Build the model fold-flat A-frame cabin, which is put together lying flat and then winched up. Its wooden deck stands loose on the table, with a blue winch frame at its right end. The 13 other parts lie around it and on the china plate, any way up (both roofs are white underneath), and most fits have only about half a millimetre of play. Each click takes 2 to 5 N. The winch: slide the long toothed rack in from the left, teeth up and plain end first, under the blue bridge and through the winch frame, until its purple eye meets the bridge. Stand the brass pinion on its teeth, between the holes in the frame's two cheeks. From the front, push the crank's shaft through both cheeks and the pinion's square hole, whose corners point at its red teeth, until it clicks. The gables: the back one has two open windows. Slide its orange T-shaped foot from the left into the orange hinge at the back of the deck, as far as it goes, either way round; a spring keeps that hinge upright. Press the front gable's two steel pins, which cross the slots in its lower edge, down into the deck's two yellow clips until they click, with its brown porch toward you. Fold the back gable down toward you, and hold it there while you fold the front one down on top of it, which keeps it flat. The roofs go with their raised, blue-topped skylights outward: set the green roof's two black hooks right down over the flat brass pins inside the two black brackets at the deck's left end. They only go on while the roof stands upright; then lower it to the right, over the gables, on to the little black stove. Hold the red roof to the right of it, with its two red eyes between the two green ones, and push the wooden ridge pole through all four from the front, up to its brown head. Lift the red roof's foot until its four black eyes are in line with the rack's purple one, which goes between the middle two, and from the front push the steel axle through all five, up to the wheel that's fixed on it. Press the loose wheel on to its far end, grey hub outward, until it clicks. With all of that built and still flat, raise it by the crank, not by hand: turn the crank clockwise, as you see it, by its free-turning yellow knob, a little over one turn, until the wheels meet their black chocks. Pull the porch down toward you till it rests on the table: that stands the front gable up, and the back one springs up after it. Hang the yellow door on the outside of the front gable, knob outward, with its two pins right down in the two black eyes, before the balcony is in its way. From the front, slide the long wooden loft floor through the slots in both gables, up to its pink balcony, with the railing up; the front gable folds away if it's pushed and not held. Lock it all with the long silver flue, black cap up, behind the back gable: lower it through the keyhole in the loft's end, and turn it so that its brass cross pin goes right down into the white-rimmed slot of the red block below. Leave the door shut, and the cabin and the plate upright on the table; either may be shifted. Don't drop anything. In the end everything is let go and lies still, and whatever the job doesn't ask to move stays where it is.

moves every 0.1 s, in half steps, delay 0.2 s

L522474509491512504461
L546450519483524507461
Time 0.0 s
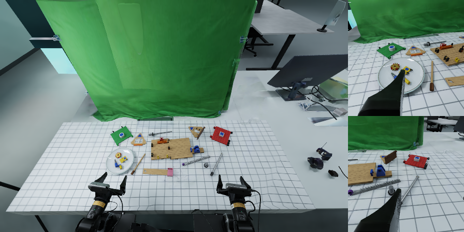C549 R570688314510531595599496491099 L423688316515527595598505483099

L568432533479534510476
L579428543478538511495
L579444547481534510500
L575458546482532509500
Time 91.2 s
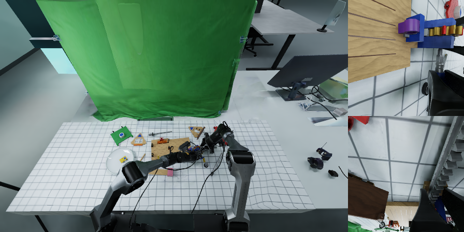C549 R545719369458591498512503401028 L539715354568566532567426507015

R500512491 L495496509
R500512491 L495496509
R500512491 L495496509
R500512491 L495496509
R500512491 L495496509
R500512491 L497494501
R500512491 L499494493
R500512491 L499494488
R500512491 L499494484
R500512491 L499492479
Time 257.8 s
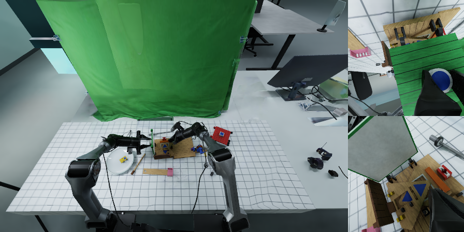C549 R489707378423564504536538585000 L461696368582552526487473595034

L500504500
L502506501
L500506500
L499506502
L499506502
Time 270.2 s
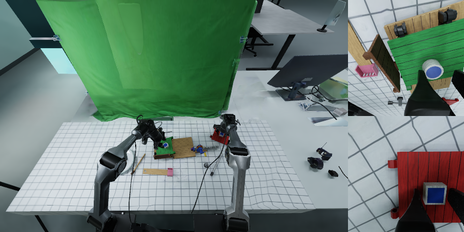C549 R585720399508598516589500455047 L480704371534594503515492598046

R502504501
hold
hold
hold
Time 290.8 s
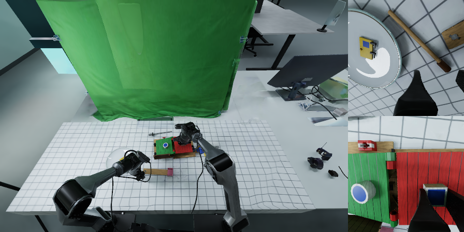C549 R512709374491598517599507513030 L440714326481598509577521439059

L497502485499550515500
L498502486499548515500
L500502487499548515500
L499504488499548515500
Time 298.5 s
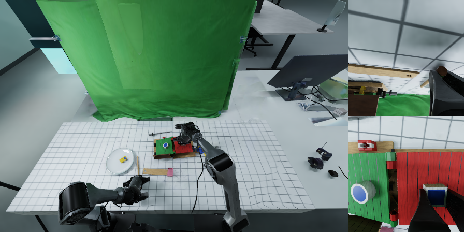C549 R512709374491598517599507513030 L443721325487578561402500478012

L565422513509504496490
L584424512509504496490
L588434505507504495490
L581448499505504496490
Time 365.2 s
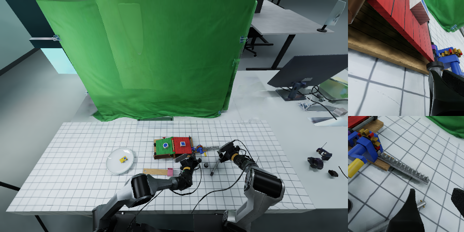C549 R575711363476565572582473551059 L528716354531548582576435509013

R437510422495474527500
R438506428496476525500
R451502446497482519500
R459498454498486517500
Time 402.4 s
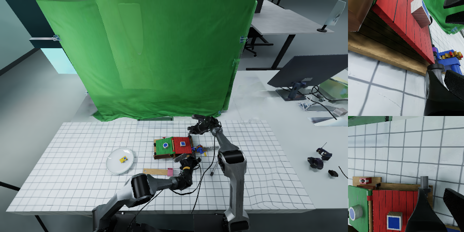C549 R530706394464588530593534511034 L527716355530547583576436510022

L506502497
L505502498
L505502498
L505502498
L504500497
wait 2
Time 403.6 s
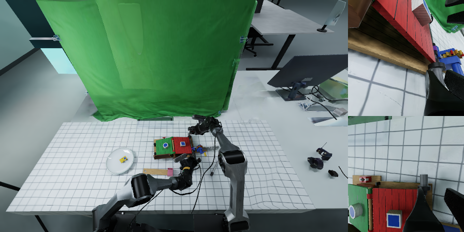C549 R531706392464589529593535511038 L527716354530548582576436509022

R538500452492496503500 L493468483500502496500
R538500443491496504500 L490462497498502495500
R545500431490496506500 L490456502497506494500
R534500448493496505500 L494466503498506495500
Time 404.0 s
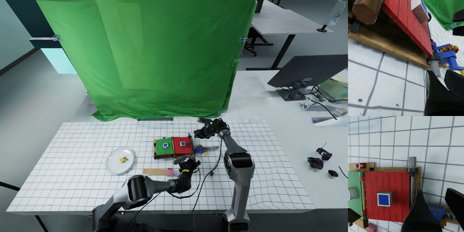C549 R539706383462589524592537511039 L526714350532549581576436508022

R528500445492496507500 L493460523498512495478
R529498436491496509500 L491450540497520494478
R533498423490496511500 L490440551493526492492
R525500443494496508500 L491450538495520493500
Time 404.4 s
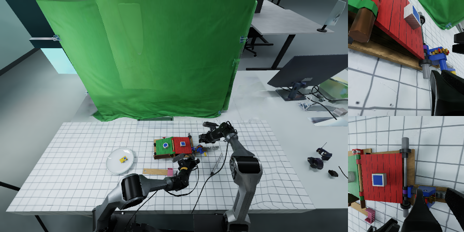C549 R545705374458589520591540511039 L526709351538550578574434506004

R520498440494496508500 L484454530496522495500
R517498432494496511500 L475454530495526497500
R518498417493496514500 L468446531494530499500
R513498439494496511500 L473456526496520498500
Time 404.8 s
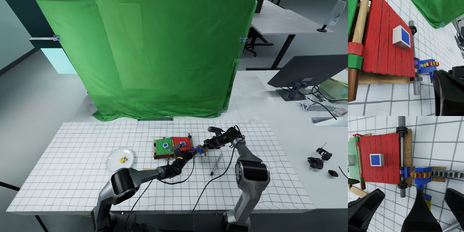C549 R549705363454587516589545510039 L523702359549551571572431500000

R506500467496498507500 L459462519494520503500
R501500489 L443466515492524507500
R500500496 L435464512491530509500
L420470511490524511500
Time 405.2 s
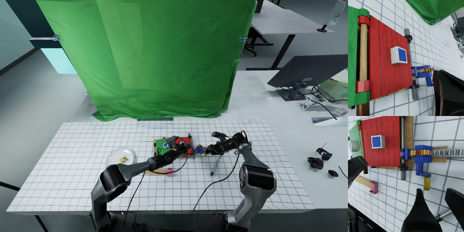C549 R552704354449585513586550511039 L517696363557554561572431494000

R499502497 L416478502490522515500
L412488495486520518500
L438492493491514513500
L438494488489510512500
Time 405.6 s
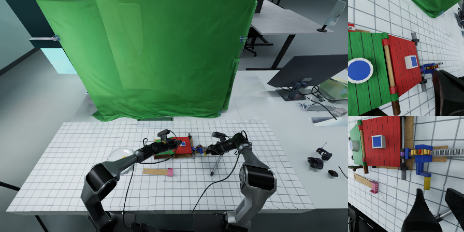C549 R552704354449585513586550511039 L504692366561562549575435488000

L429496488489508512500
L419498483487510516500
L437496488492508512500
L437498483492506512500
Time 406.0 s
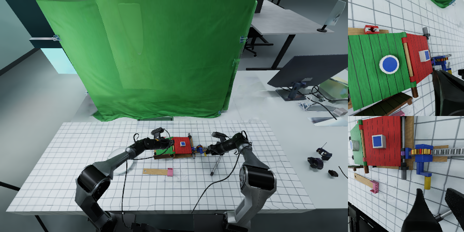C549 R552704354449585513586550511039 L493692364559570540580441487000

L430500479488506514500
L424502477487506516500
L438500481491504513500
L448500482493502510500
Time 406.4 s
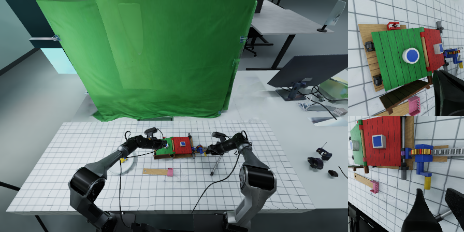C549 R552704354449585513586550511039 L481693362554578533584447488000

L456498482492502507500
L460498482492502507500
L465496484495502506500
L471496487495502504500
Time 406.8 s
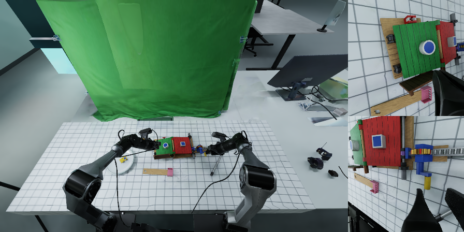C549 R552704354449585513586550510039 L472694359549583527587452489000

L476494490
L480494490497500501500
L482494491499502502500
L484494492498502504500
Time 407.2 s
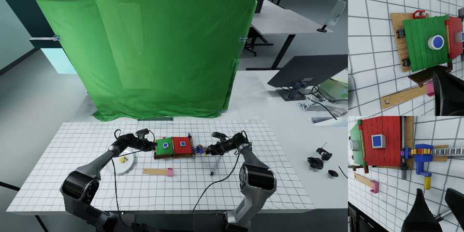C549 R552704354449585513586550510039 L467695357546585524588454490000

L484494492
L488494494
L493492496
L498492499
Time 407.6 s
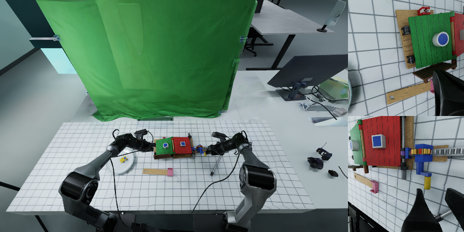C549 R552704354449585513586550510039 L465695356545587522589456491000

L501492498
L501492498
L501494498
L500496500
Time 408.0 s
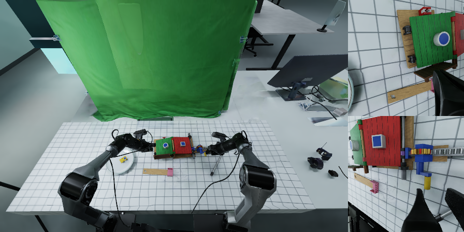C549 R552704354449585513586550510039 L464695356545587522589456490000

hold
hold
hold
hold
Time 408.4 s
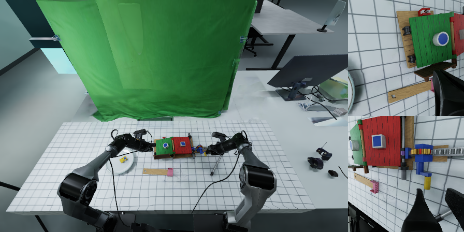C549 R552704354449585513586550510039 L464694356545586523589456490000

R493512501501500498486
R487522500499498497486
R485528503501498498494
R488522505
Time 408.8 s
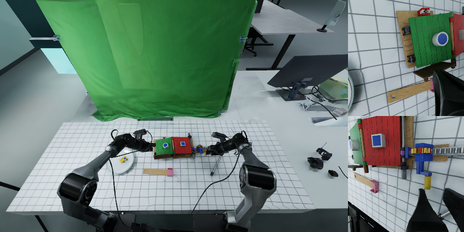C549 R551705353448585512586551510029 L464694356545586523589456490000

R489518508
R491514509
R489516508
R492512507
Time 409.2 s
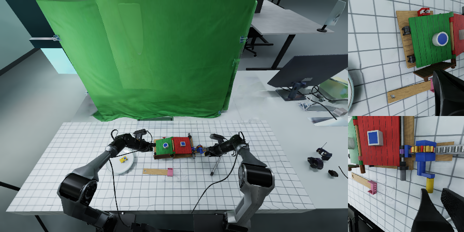C549 R549708353448585511586551510026 L464694356545586523589456490000

R492512507
R492512507
R492514507
R493510505
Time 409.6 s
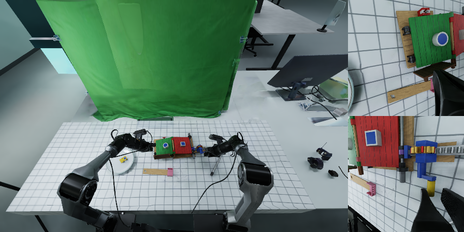C549 R548710353448585511586551510026 L464694356545586523589456490000

R496506507
R497502505
R499502506
R499500506
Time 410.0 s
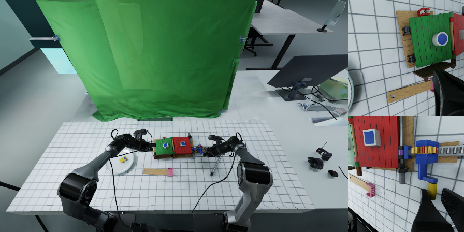C549 R548712353448585511586551510026 L464694356545586523589456490000

R499500506
R498500504
hold
hold
hold
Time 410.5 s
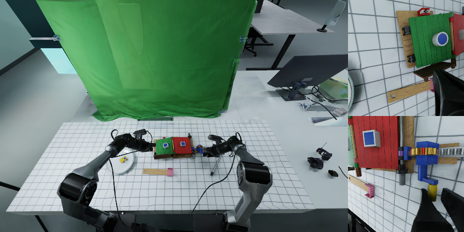C549 R547712354449585512586550511026 L464694356545586523589456490000

R500500500500500500474
R500500500500500500474
R500500500500500500489
R500500500500500500490
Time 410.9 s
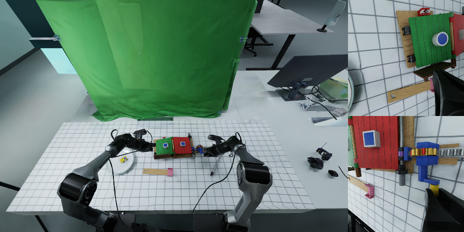C549 R547712354449585512586550511011 L464694356545586523589456490000

R500500500500500500490
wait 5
R506502501
R511504501
R509506500
R511510501
R509512500
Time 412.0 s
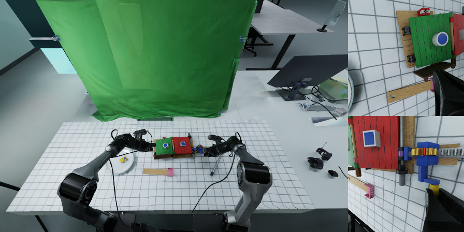C549 R547712354449585512586550512011 L464694356545586523589456490000

R508516502
R504518500
R501520498
R501524498
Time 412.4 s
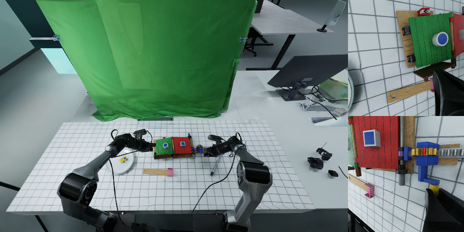C549 R547712354448585512585551512011 L464694356545586523589456490000

R499526497
R495526497
R493522496
R490522497
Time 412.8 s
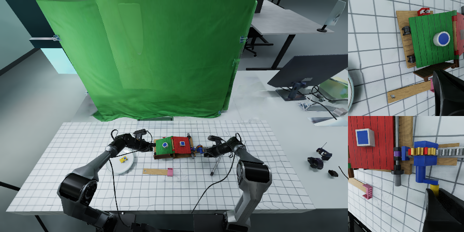C549 R548714354448585513586550511011 L464694356545586523589456490000

R488520496
R486518497
R484516496
R481516497
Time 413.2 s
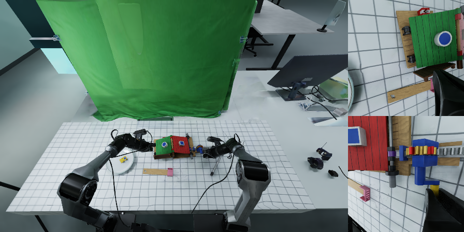C549 R547717354449585513586550511011 L464694356545586523589456490000

R481514497
R480510499
R480508499
R479506498
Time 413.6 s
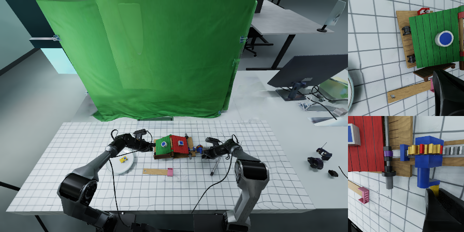C549 R545719354450585513586549510011 L464694356545586523589456490000

R479504498
R479502498
R479500498
R479498498
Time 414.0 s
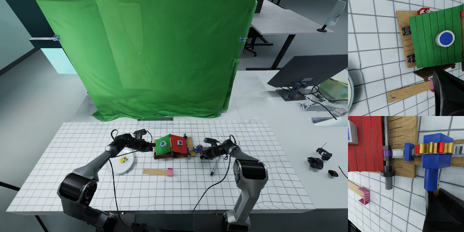C549 R542719354449585513586549511011 L464694356545586523589456490000

R479496498
R479494496
R479490496
R481488497
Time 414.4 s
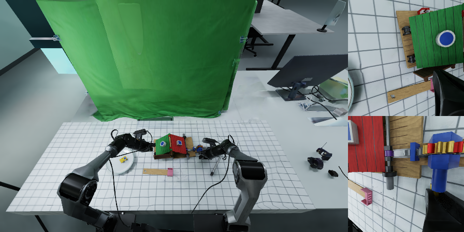C549 R540719353449585512586550511011 L464694356545586523589456490000

R483484498
R486482497
R488478498
R494476499
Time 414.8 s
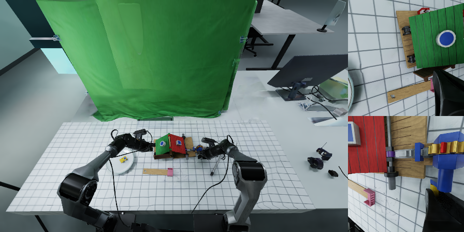C549 R538718353449585513586550509011 L464694356545586523589456490000

R498474499
R500472500
R500468500
R504468500
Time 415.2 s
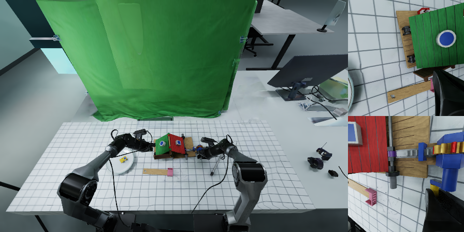C549 R537717353450586512586549510011 L464694356545586523589456490000

R508468502
R512468502
R516472504
R521474504
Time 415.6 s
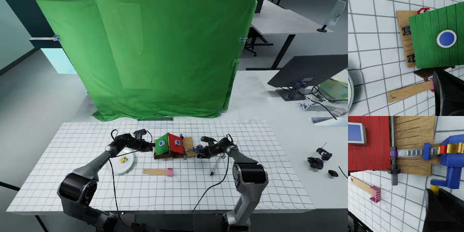C549 R537714353449585511586550511011 L464694356545586523589456490000

R524476506
R527478505
R529480506
R530482507
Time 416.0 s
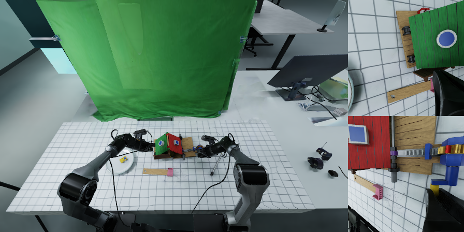C549 R537711353448584511585551511011 L464694356545586523589456490000

R533484506
R535488507
R535490507
R535494507
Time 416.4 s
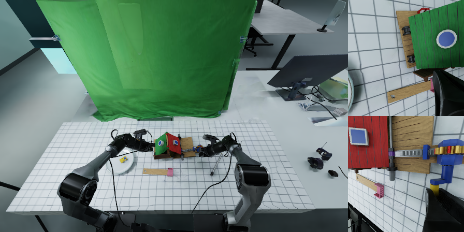C549 R539709353447584511585552511011 L464694356545586523589456490000

R533496506
R531496505
R527498505
R525498504
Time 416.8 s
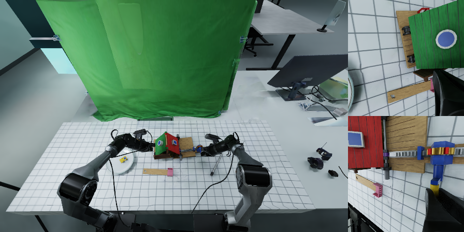C549 R542708353447584512585552511011 L464694356545586523589456490000

R522498505
R522500505
R522500505
R522500505
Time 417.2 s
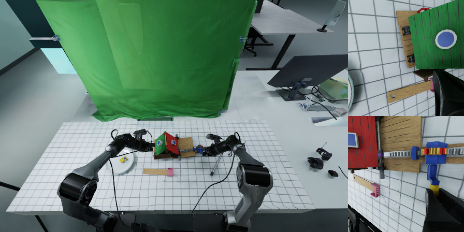C549 R545709353448585512585551511011 L464694356545586523589456490000

R524502506
R522506505
R521506507
R520510506
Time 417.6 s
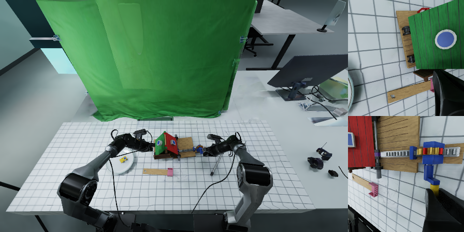C549 R546710354448585512585551511011 L464694356545586523589456490000

R520512506
R518514505
R514516503
R510518503
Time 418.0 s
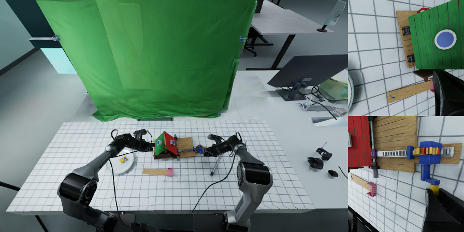C549 R547711354448585511585551512011 L464694356545586523589456490000

R508520502
R506522501
R503520499
R500518500
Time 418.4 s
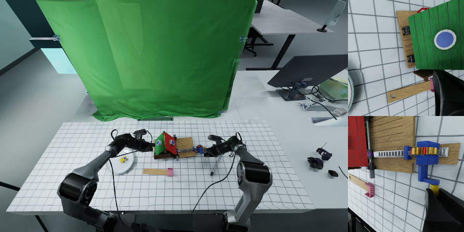C549 R548712354448585512585551512011 L464694356545586523589456490000

R498516499
R496516498
R496516498
R498512499
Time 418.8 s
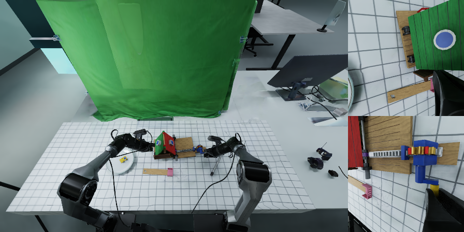C549 R548714354448585512586550511011 L464694356545586523589456490000

R498512499
R498512499
R498512499
R498512499
R498512499
R498512499
R498512499
R498510499
R498510499
R498512499
R498510499
R498510499
R498510499498500499514
R498510499498500499514
R500510500498500499510
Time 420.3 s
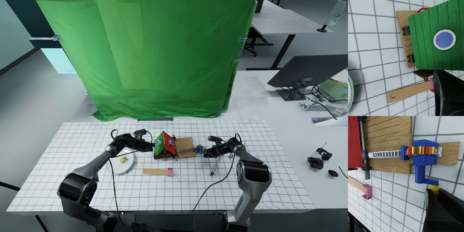C549 R547715354448585512586551511012 L464694356545586523589456490000

hold
R500492500
R500492500
R500492500
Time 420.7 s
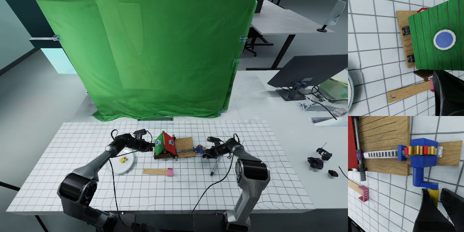C549 R547717354449585512586550511024 L464694356545586523589456490000

R500492500
R500492500
R502494501
R504494502
R503496504
hold
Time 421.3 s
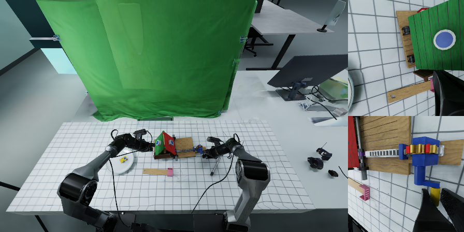C549 R547717354449585511586550511024 L464694356545586523589456490000

hold
hold
hold
R508490497 L510518503
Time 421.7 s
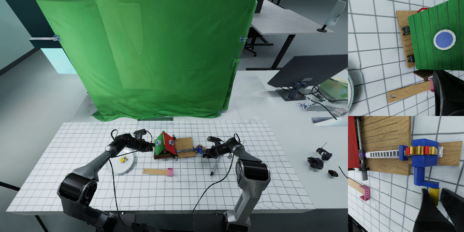C549 R547717354449585512586550511024 L464694356545586523589456490000

R513480496 L517534506
R516476495 L520544510
R513480496 L521546511
R511486497 L519538507
R512486495 L513532505
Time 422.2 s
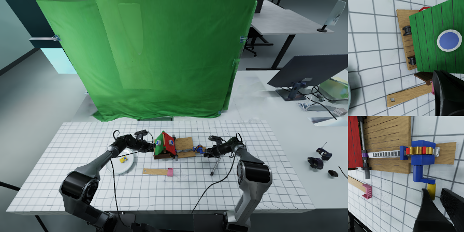C549 R549713354449585512586550511024 L465698357545586523589456491000

R512486495 L510530503
R512486495 L506530501
R511486497 L507528499
R511486497 L507528499
